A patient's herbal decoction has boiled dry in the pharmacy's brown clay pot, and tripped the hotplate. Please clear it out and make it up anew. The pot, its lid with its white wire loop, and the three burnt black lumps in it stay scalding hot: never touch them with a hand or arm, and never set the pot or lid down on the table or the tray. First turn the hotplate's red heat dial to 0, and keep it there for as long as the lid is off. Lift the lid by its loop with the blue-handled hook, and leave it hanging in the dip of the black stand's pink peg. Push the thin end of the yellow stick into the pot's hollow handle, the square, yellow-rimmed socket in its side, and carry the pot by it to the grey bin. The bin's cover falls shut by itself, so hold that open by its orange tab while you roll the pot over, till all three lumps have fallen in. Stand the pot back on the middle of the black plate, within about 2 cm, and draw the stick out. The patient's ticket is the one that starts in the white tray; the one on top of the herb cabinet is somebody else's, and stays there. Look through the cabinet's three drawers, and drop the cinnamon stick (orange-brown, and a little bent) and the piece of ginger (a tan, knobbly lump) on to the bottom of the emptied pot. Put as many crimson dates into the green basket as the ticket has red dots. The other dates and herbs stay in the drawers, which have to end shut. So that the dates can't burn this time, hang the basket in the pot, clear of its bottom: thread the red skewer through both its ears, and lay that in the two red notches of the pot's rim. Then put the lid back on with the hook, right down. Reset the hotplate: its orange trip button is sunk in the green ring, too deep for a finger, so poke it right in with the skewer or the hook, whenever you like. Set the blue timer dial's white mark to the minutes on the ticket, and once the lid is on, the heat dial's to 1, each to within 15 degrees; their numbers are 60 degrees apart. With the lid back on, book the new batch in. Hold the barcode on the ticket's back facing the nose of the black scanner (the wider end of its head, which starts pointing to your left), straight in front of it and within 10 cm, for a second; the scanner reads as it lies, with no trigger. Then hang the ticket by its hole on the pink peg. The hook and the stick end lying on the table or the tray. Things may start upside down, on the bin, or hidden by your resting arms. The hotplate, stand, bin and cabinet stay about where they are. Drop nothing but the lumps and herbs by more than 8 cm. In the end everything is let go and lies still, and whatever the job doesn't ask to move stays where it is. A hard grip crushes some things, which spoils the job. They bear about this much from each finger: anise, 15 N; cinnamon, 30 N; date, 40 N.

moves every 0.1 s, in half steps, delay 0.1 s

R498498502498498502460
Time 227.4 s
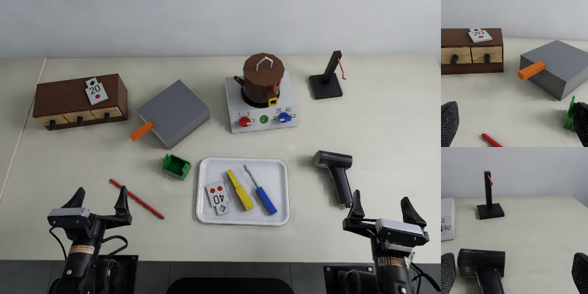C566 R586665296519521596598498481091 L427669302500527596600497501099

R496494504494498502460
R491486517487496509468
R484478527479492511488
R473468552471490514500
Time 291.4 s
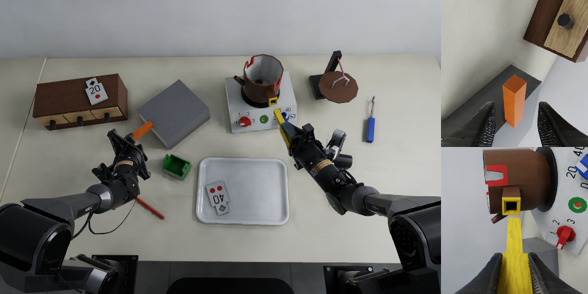C566 R538674345453522586506597478021 L433690344485557581459422547037

R501498514502500502490
R499500518
R497502518
R495502520
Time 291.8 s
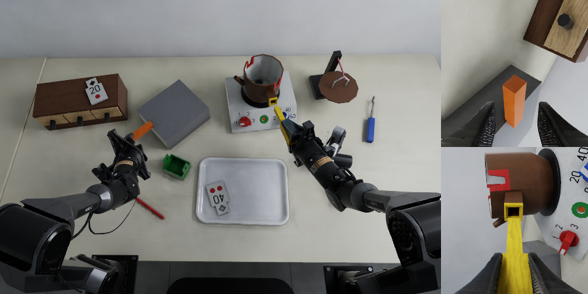C566 R539674348454521586505598479021 L433690344485557581459422547037

R493504520
R495504518
R495504514
R497504510
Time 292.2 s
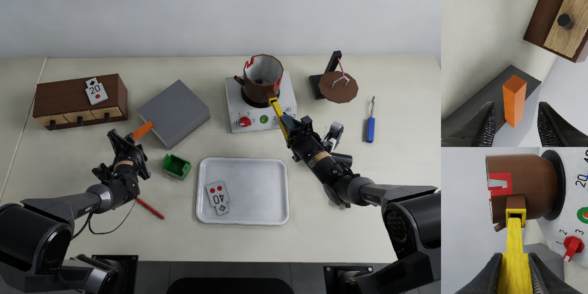C566 R538674352454520586504598480021 L433690344485557581459422547037

R496506506
R498506502
R498506500
hold
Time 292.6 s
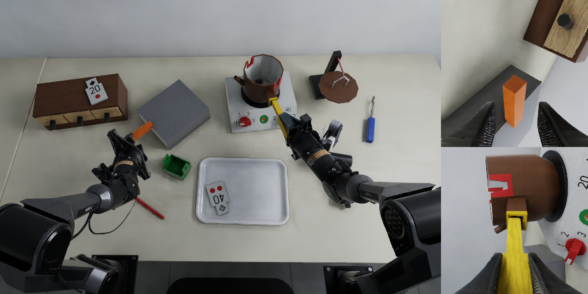C566 R538675352454520586504598480021 L433690344485557581459422547037

hold
hold
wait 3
R496504502
R496504504
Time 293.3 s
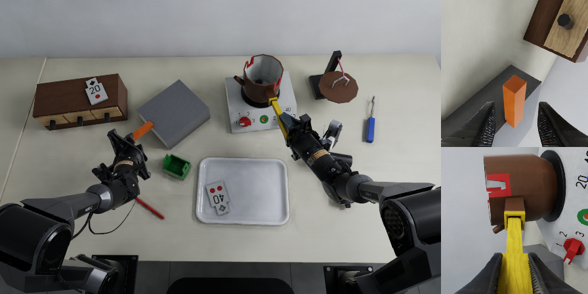C566 R538675352454520586505598479021 L433690344485557581459422547037

R494504506
R497502508
R497502510
R497502512
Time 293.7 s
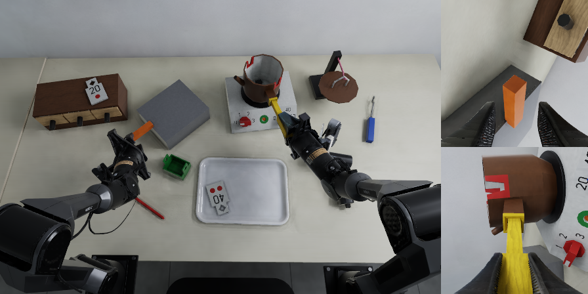C566 R537676354454520586505598479021 L433690344485557581459422547037

R497502512
R497504512
R495504516
R493504520
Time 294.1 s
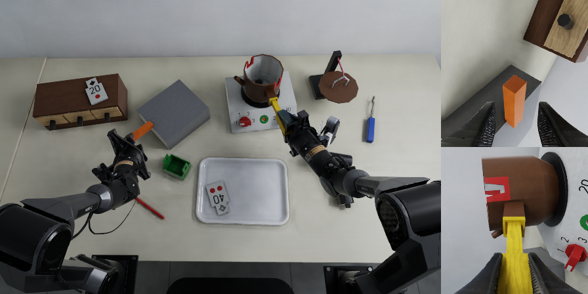C566 R537676356454520586505598479021 L433690344485557581459422547037

R491506523
R491506523
R493506520
R493504516
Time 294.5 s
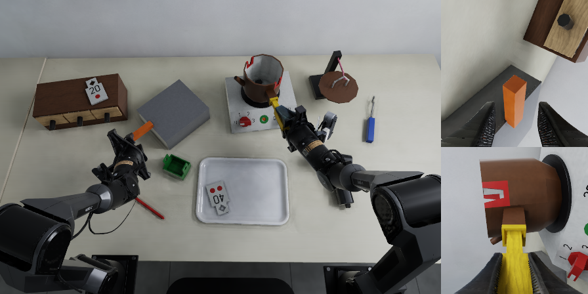C566 R536677360454520586505598479021 L433690344485557581459422547037

R495504510
R494502506
R496502502
R496502500
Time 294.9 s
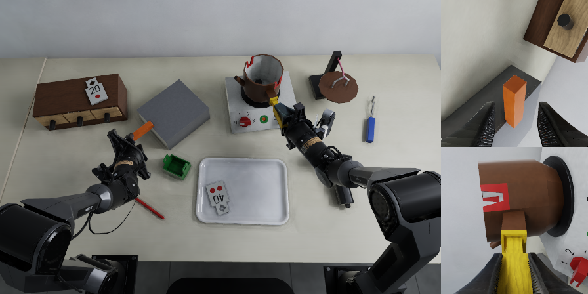C566 R536677362454520586505598479021 L433690344485557581459422547037

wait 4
L498504506
L499508512
L498518524
L498524538
L499524546
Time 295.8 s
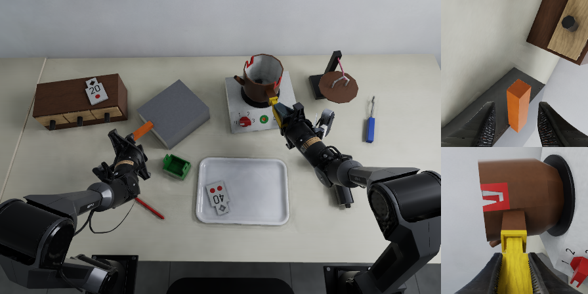C566 R535677362454520586505598479021 L433693347485558580459423548037

L499522548
L498516538
L500510530
L499504520504500498489
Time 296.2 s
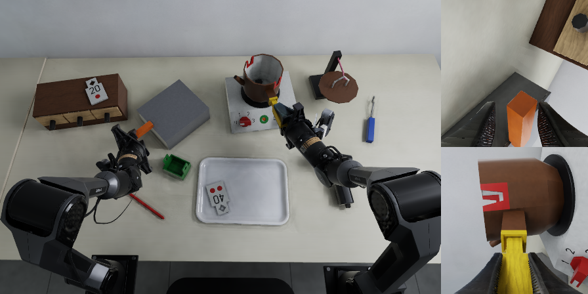C566 R535677362454520586505598479021 L432696351485558580459423548037

L501500514504500498489
L501500512504500500494
L501502510
L501500508
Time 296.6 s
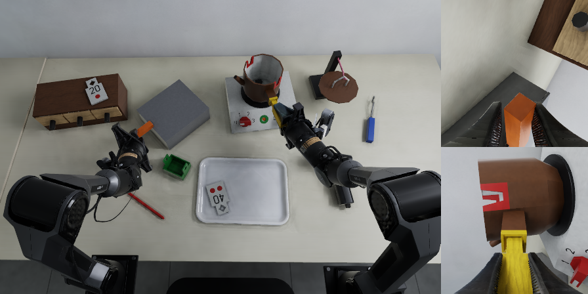C566 R535677362454520586505598479021 L432696352485557581459422547027

L502500508
R500500500502500498490 L501492508
L500484506
R500500500506500500490 L496466506
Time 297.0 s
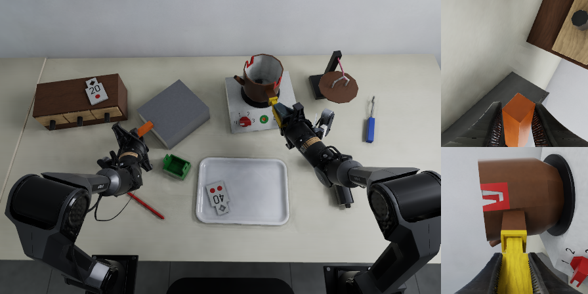C566 R535677362453520586505598480021 L432695353486556581459422547027

R500500502510500501490 L494448506
R500494502512500503490 L485432515
R502488500512502503490 L477420523
R502474500512502503490 L468420534
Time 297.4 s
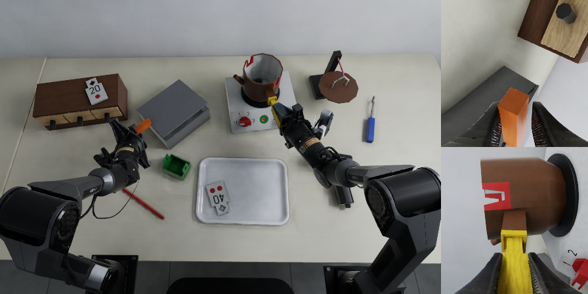C566 R535678362453517587504599483021 L432689354487559580459423550027

R502462502510502503490 L463422542506498502500
R502454502510500503490 L461436543508498501500
R502448502512500503490 L462448540506498502500
R502448502512500503490 L472462530
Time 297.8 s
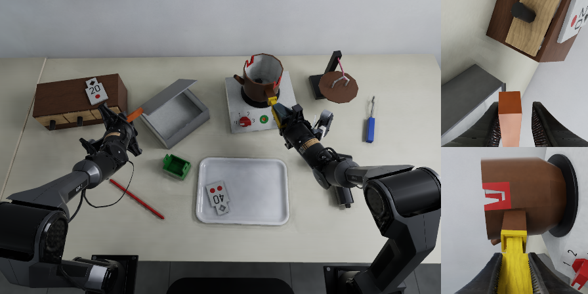C566 R535677362454518587505598483021 L427681360486558580458423548027

R502446504514500505490 L479470523
R502448504514500505490 L487478513
R502450504514500505490 L493484508
R500450504514500505490 L496488506
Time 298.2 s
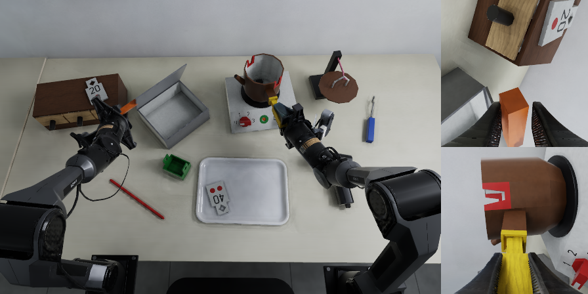C566 R535677362454519587505598482021 L424679363486557581459422548027

R500450504516500505490 L496488504
R500450504516500505490 L498490504
R500450504516500505490 L498490504
R500454504514500505490 L498490502
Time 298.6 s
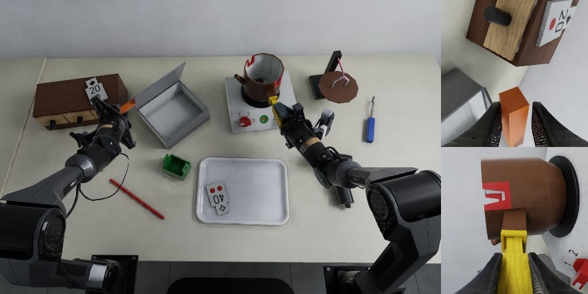C566 R535675362454517587505599484021 L424678363486557581459422547027

R500464504512500503490 L498492502
R500476502508500503490 L500494502
R500488502 L500494500
R500494502 L500496500
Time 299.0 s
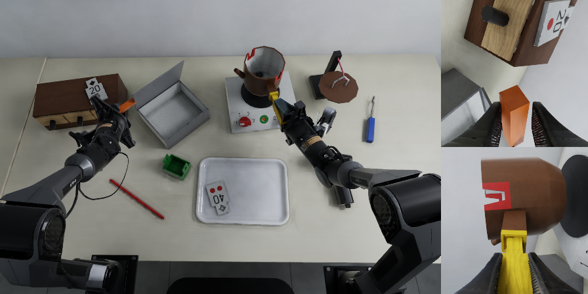C566 R535671362453512588503599488021 L424678363486557581459422547027

hold
hold
hold
hold
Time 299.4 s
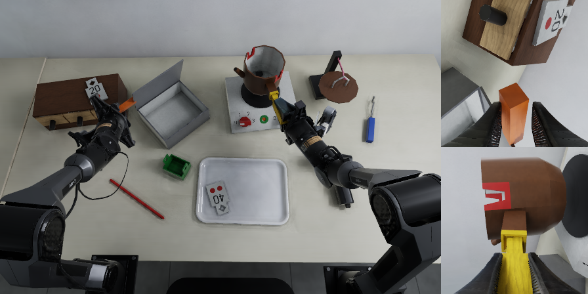C566 R535671362453512588503599488021 L424677363486556581459422547027

hold
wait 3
R496502498500500498490 L498500502
R488500497502500496490 L496500504
R469500492503498492490 L494500506
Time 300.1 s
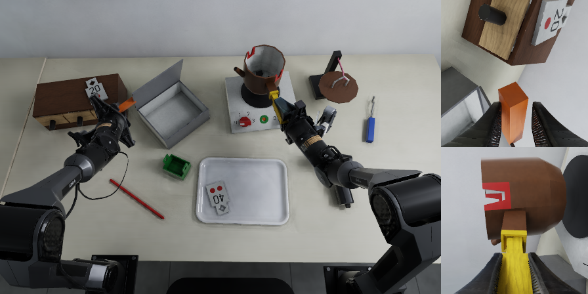C566 R534671362454511588504599489021 L423677364485556582458422546027

R453498487503496488490 L494500506
R429496480505496482490 L498502504
R414496475506496476490 L500506502
R400496470508496471490 L502508500
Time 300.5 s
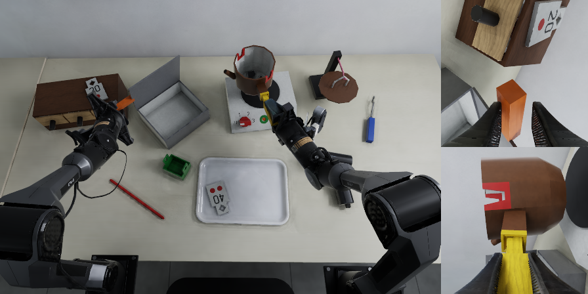C566 R524670360453512587512599493021 L423676364485555582458421545027

R392498469508496469490 L502508500
R388498467510496467490 L502508500
R388498467510496467490 L502508500
R388500467510496465490 L502508500
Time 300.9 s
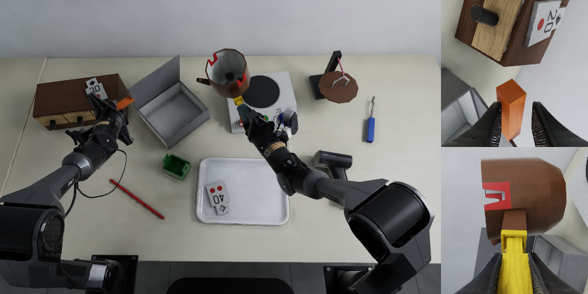C566 R506667354452513587529596501021 L423676364485555582458421546027

R388506469508496465490 L502506500
R394514469509496455490 L502506500
R400516470511496447490 L500504498
R435520480517496427490
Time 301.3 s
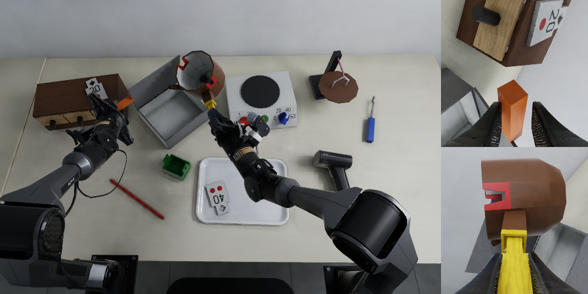C566 R488664350454516587548588509021 L423676364486556582458422546027

R467522488521496413490
R490522495524494404490
R498520498526494400490
R496518496526492400490
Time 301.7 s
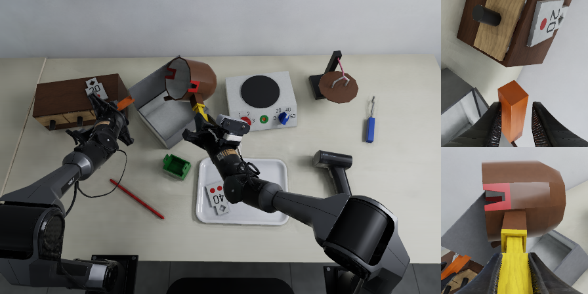C566 R485665349464526590585548521021 L423676364486556582458422546027

R492516495526492400490
R488518493523492412490
R490520495519492427490
R492518497516494437490
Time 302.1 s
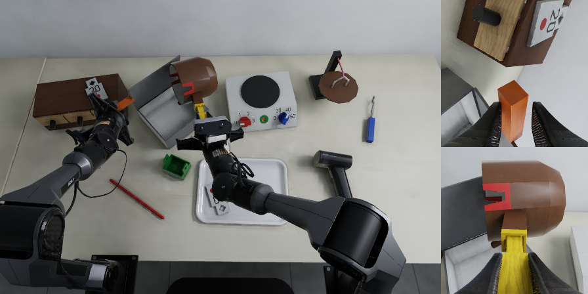C566 R485665349473529592596506527021 L423676364486556582459422546027

R492516497514494441490
R492512497516494443490
R490512497516494443490
R490512497516492443490
